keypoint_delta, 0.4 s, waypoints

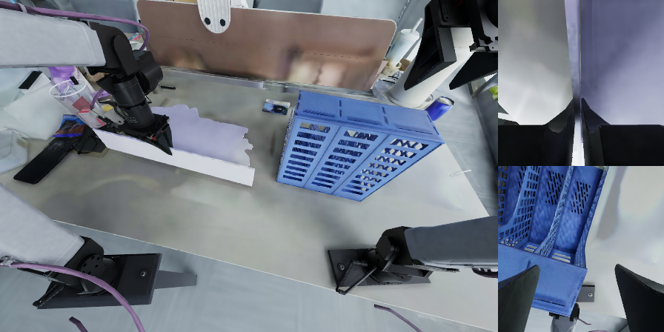R 340 159 304, -3 88 47, 100 0 6, 87. L -223 371 305, -3 100 -9, 27 9 96, 6. Camera 459, 1 82 57, 100 -2 0

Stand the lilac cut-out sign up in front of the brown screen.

L500476505509496534512503545
